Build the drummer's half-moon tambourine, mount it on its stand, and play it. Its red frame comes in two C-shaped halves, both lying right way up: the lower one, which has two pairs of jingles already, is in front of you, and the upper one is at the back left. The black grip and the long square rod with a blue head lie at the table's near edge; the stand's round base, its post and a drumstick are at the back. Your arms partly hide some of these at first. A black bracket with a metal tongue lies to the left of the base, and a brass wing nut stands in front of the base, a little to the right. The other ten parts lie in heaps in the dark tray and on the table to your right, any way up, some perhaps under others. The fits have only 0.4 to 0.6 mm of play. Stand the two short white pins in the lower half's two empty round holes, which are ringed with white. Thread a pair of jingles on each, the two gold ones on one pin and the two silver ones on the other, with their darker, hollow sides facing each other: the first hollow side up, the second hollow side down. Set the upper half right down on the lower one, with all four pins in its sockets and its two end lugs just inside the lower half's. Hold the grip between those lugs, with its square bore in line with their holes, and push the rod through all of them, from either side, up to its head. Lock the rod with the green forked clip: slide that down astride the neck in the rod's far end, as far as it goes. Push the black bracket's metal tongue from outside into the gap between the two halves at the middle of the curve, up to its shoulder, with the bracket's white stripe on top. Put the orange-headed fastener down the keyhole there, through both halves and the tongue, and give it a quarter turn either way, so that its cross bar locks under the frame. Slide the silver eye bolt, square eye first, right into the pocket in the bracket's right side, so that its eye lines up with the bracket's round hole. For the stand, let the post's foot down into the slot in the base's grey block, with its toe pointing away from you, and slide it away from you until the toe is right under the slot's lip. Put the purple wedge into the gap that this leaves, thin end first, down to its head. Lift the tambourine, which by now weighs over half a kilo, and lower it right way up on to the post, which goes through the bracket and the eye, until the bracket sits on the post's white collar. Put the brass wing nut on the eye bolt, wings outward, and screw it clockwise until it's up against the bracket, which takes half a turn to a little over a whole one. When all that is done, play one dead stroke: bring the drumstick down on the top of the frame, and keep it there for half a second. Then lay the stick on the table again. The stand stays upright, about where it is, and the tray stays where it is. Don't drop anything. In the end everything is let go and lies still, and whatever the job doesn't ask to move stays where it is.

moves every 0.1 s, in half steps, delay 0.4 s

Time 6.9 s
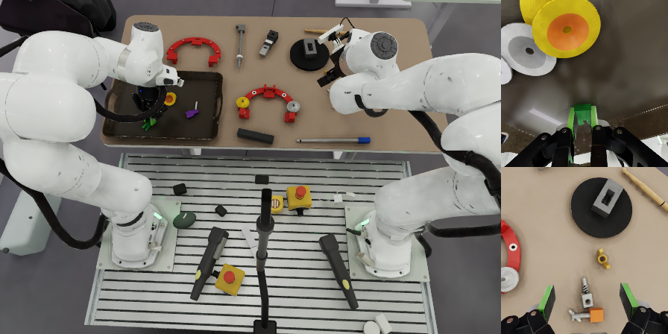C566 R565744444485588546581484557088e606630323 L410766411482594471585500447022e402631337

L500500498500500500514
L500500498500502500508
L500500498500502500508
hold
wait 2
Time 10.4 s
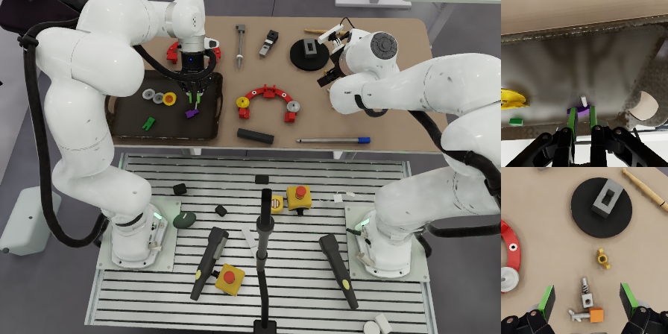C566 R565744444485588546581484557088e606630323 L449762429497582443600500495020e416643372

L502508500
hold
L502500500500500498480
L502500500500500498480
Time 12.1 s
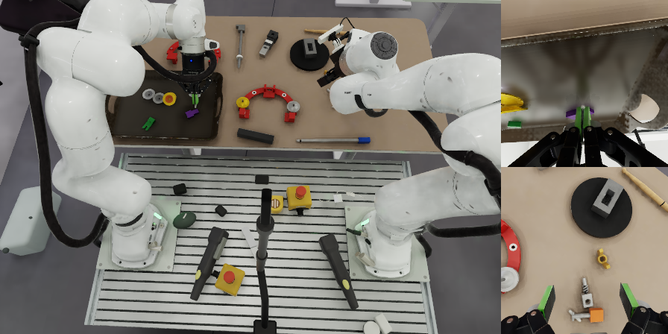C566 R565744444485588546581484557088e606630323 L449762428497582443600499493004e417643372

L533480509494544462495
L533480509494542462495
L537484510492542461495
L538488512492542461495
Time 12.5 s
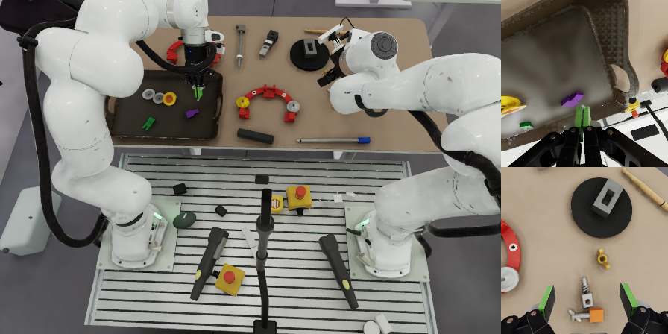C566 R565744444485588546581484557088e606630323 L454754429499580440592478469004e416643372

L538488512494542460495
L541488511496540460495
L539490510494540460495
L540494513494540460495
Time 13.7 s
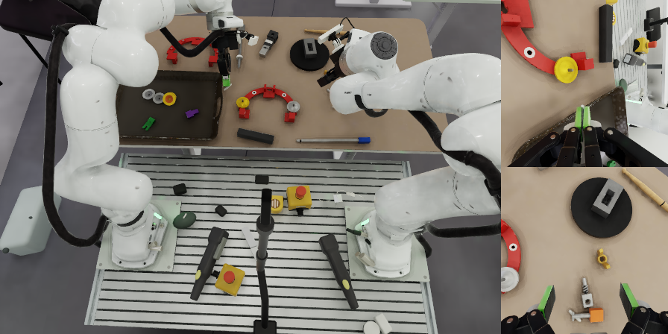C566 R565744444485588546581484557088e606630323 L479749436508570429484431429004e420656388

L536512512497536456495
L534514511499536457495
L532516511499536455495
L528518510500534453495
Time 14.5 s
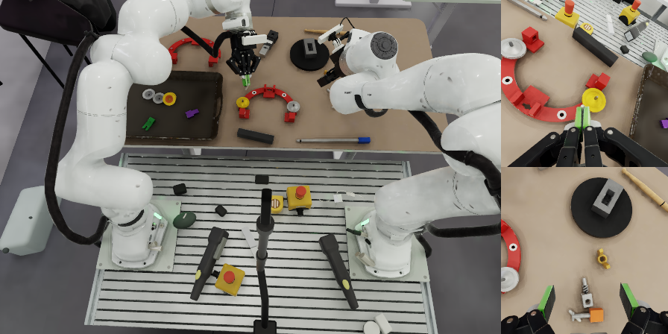C566 R565744444485588546581484557088e606630323 L494754439512562423416464459004e424674400

L507508506499512487495
L503502503501506494495
hold
hold
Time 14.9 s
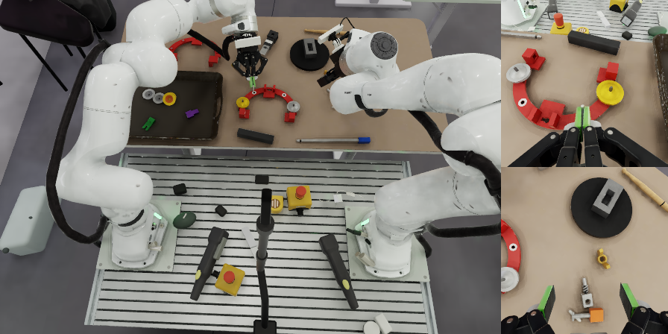C566 R565744444485588546581484557088e606630323 L500758441514558419402496480004e425684404

hold
hold
hold
hold
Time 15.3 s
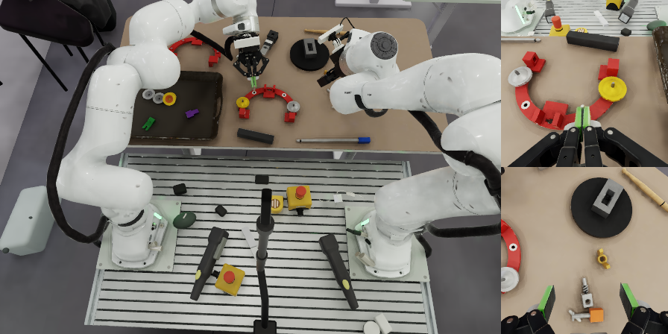C566 R565744444485588546581484557088e606630323 L501759442513557419401500484004e427687405

hold
L500502500
L500506500
L500510500
L500512502
L500512502
L500510502
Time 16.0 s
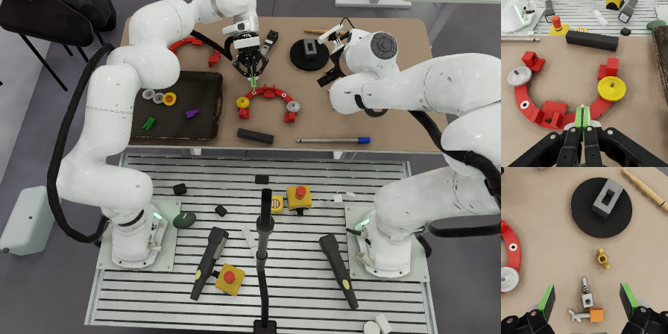C566 R565744444485588546581484557088e606630323 L500759442513557419401500484004e426687405

L502508502
L500508500
L500508500
L500508500
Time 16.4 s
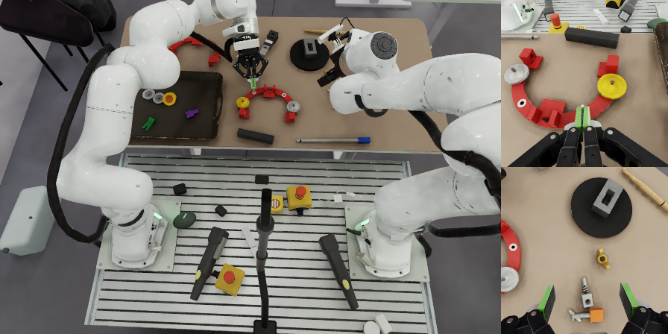C566 R565744444485588546581484557088e606630323 L500761442513557419401500484004e426688405

L500504502
hold
hold
hold
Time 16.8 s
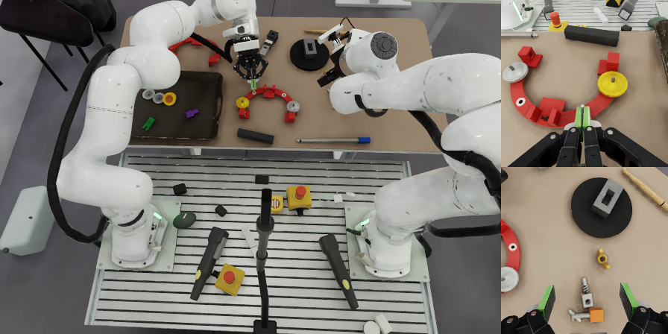C566 R565744444485588546581484557088e606630323 L500763441513557419401500484004e426688406

L502502500500500500514
L502502500500500500508
L500500500500500500507
hold
hold
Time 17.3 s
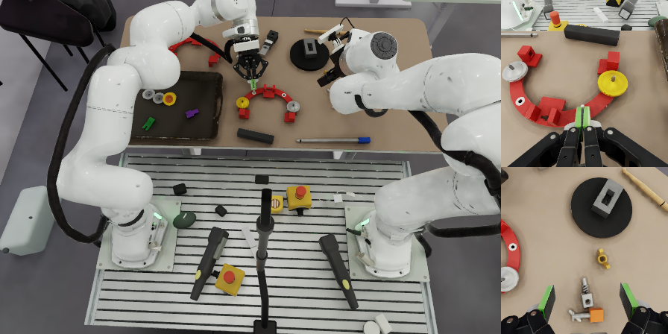C566 R565744444485588546581484557088e606630323 L500763442513557419401500484004e426689406

hold
hold
L500486500
L500474500
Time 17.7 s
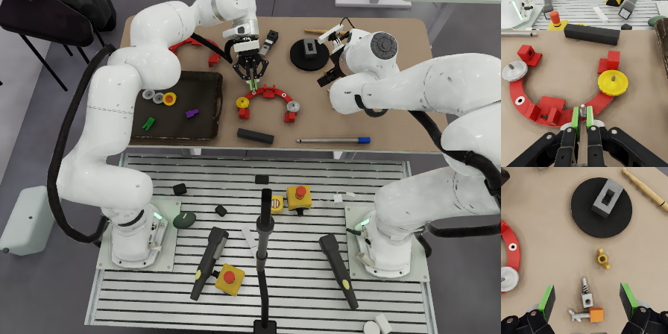C566 R565744444485588546581484557088e606630323 L500763442513557419401500484012e427689406

L494458499507500504540
L486450497513502507540
L462460494529506518540
L446480493543506530535
L434494486551508531526
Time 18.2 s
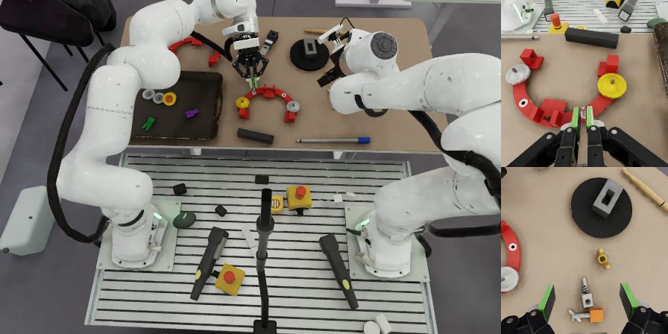C566 R565744444485588546581484557088e606630323 L500760442513558419401500484014e426686404

L426496484551510529518
L413498485551514527508
L409500486554514526500
L397504482555518520500
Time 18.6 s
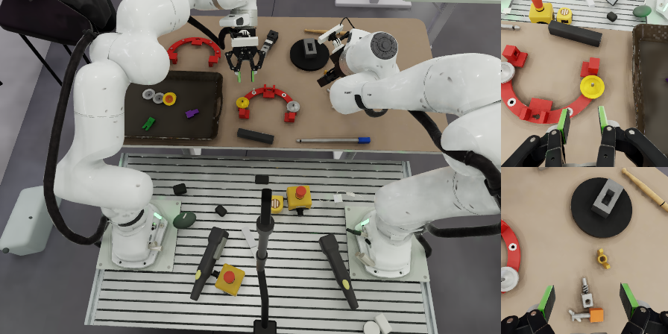C566 R565744444485588546581484557088e606630323 L492752442499576435402488487047e423667395

L389506482553520518500
L381510483548522512500
L385512483543526507500
L385518483539530498500
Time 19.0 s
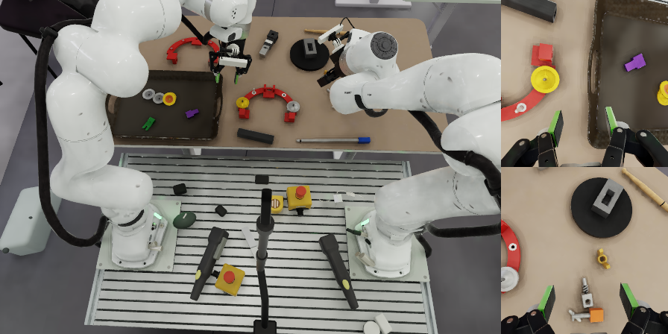C566 R565744444485588546581484557088e606630323 L474750439477593470404473490060e419645372

L385520483537532492500
L392526487533536480500
L403528487528540473500
L430524491520532476500
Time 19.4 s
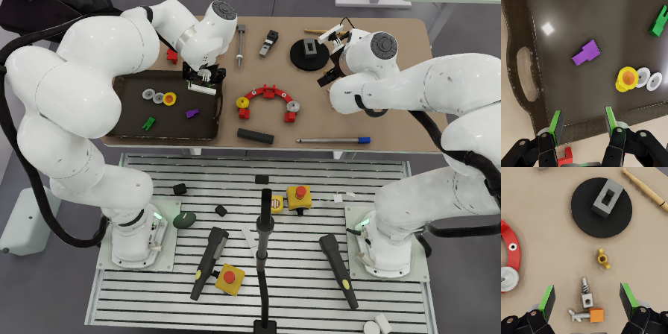C566 R565744444485588546581484557088e606630323 L450751436468594507405468497059e412633343

L452518494512524482500
L487506501506512493500e468500505
Le478500508
L506500501
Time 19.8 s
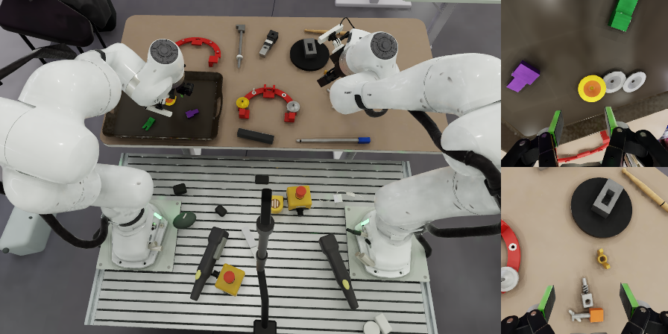C566 R565744444485588546581484557088e606630323 L428756433487593534403481516059e405632320

hold
hold
hold
hold
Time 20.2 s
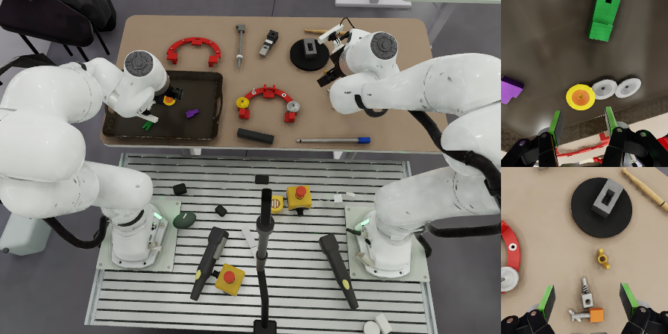C566 R565744444485588546581484557088e606630323 L424757433495592539404485522059e400632319

hold
L500512502502500498500
L500522502
L500528502505500497500
L501522504e501496533
L499516504e496498528
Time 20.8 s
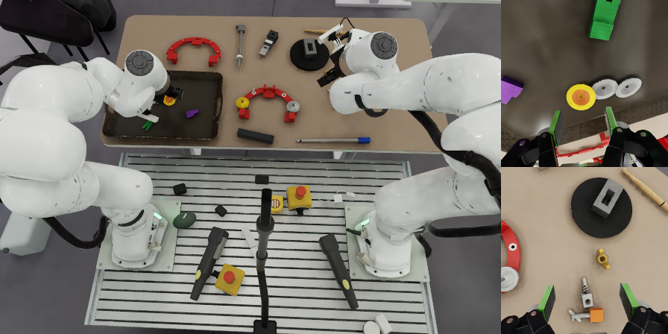C566 R565744444485588546581484557088e606630323 L425757433495592539404485522059e400632320

L499514504
L501508504502500498500
L498512502
L498512502
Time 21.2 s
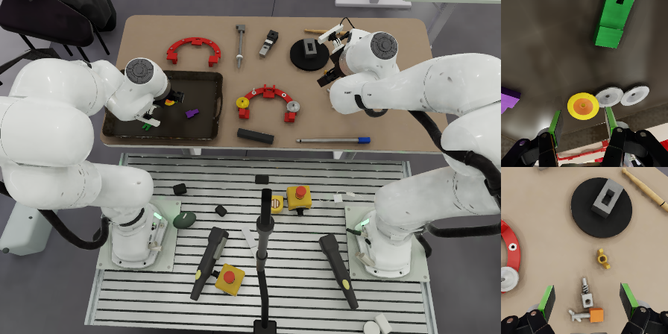C566 R565744444485588546581484557088e606630323 L425762433497591541403487522059e402631325

L500512502
L502504502
hold
L500498500500500500460
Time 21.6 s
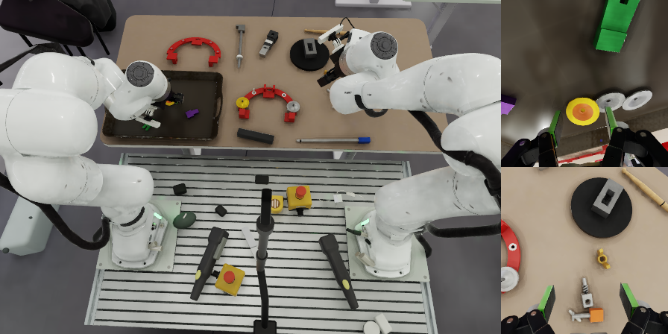C566 R565744444485588546581484557088e606630323 L424765434497591542403487522059e403631329

L498500500500500500460e489500502
L498500500500500500460
L498500502500500502460
L502500502500500502460
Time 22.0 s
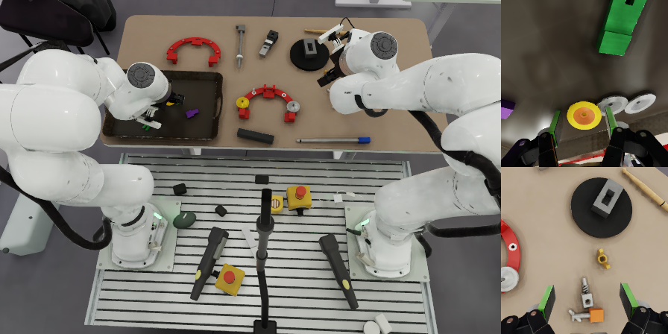C566 R565744444485588546581484557088e606630323 L425766434497591542403487522058e404631331

L500500500500500500460
L498500500500500500460
hold
hold
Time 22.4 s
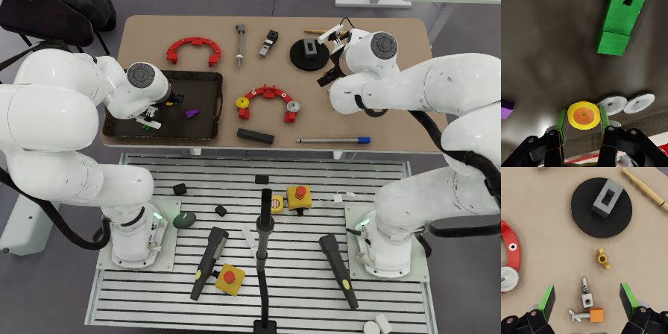C566 R565744444485588546581484557088e606630323 L424766434497591542403487522045e403631331

hold
hold
hold
L500484500
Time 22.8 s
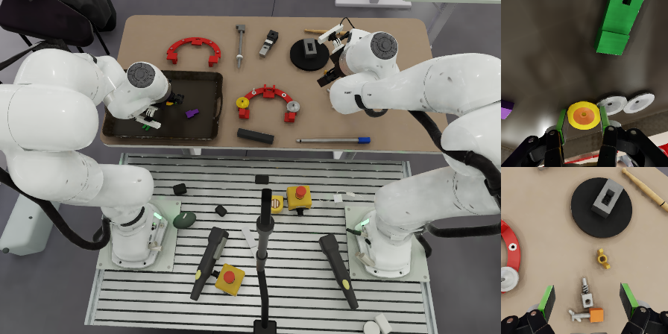C566 R565744444485588546581484557088e606630323 L424766434497591542403486522045e403631331

L500468500
L515452499501486496490
L529450498500474492490
L557460502499458487490
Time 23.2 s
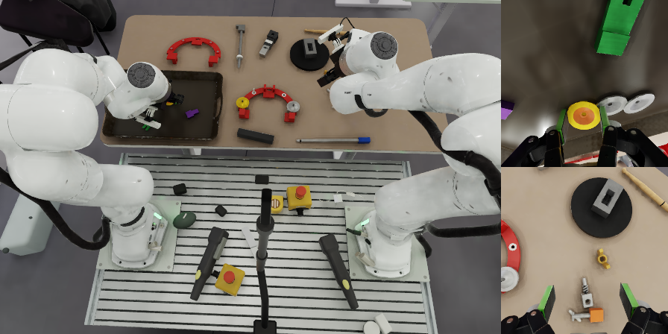C566 R565744444485588546581484557088e606630323 L424766434497591542403486522045e403631330

L570468507498444483490
L587474506496444483490e516498520
L591476507496444483490e516496530
L592478510494442482490
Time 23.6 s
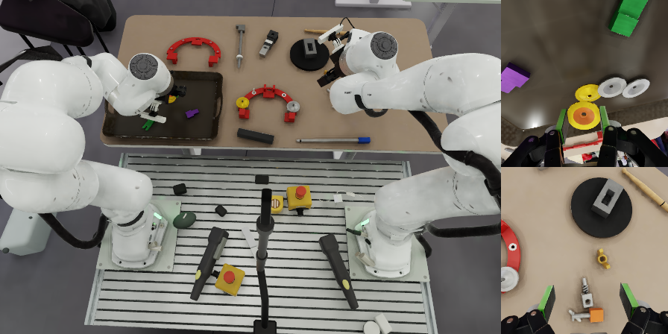C566 R565744444485588546581484557088e606630323 L429756435495591542401491507045e399632322

L596482509494444480490
L602484510492444480490
L602486510490444479490
L605488508486446481490
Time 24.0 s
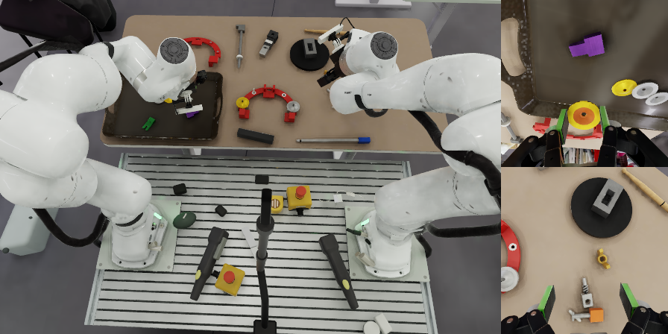C566 R565744444485588546581484557088e606630323 L446750436491593536407505464045e402631325

L603492508486444481490
L601496507483446482490
L601500507481446484490
L592504508477446485490
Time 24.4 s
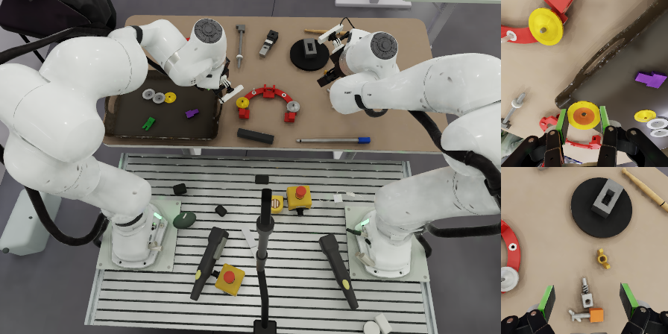C566 R565744444485588546581484557088e606630323 L465747438491595529428514432045e408631334

L588506509476448487490
L565506504482462490490
L542504503487476493490
L517500498493488494490
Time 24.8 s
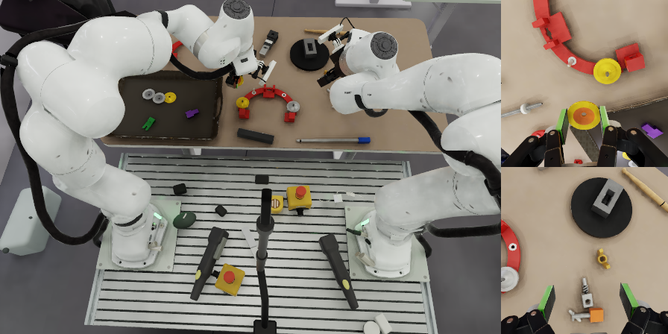C566 R565744444485588546581484557088e606630323 L488747440497599512470511405045e416635350

L507498497
hold
hold
hold
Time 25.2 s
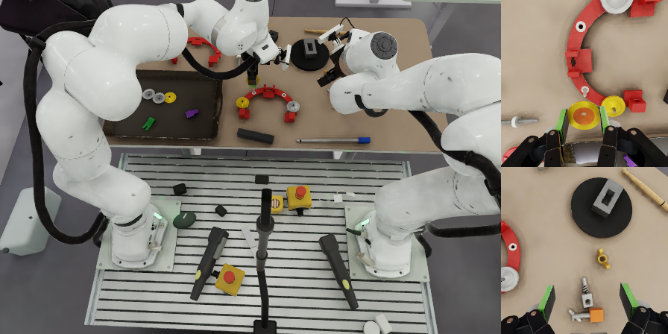C566 R565744444485588546581484557088e606630323 L500748441501600500496500400045e421639360

hold
hold
hold
hold
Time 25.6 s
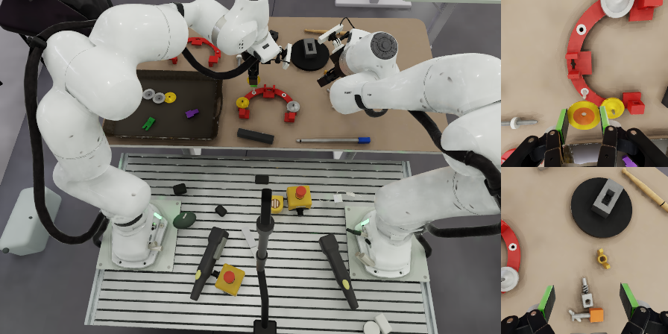C566 R565744444485588546581484557088e606630323 L500748441502600500496500400045e422639360

L500508500
L500518500
L502538502502500502490
L502548502
L503534503
L502518502
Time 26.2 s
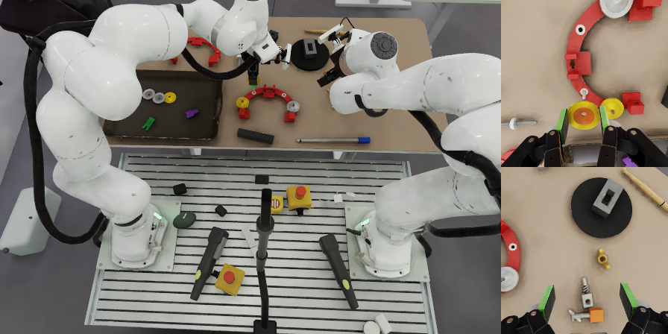C566 R565744444485588546581484557088e606630323 L500748440502600499496500400045e421639360

L499514504
L500516502
L502514502
L502510502
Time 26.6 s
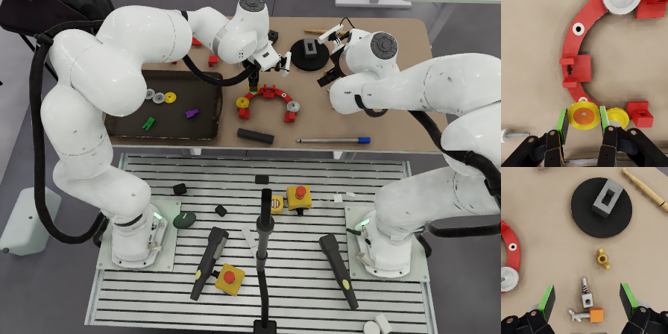C566 R565744444485588546581484557088e606630323 L501756440502600500496500400045e423641363

L500512502
L502518502
L502518502
L502516502
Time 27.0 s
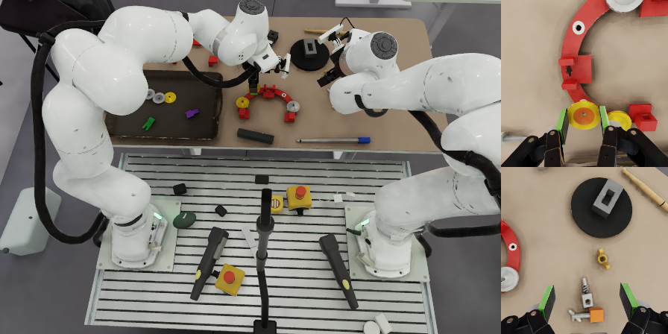C566 R565744444485588546581484557088e606630323 L500759440502600500496500400045e423641364

L500516502
L500516502
L502512502
L502508502
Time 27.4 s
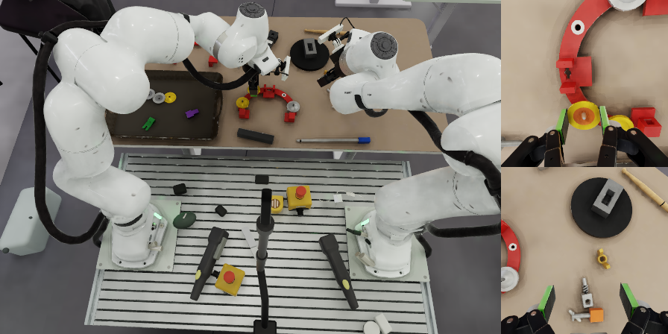C566 R565744444485588546581484557088e606630323 L501761440502600500496500400045e424642365

L500506502
L500504502
L502504502
hold
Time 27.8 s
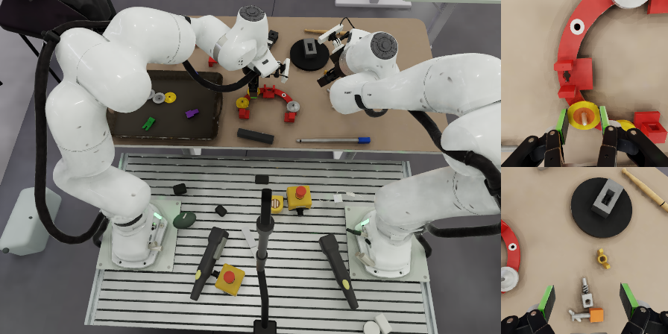C566 R565744444485588546581484557088e606630323 L501764440502600500496500400045e424642366

hold
hold
hold
hold
L500500500500500500514
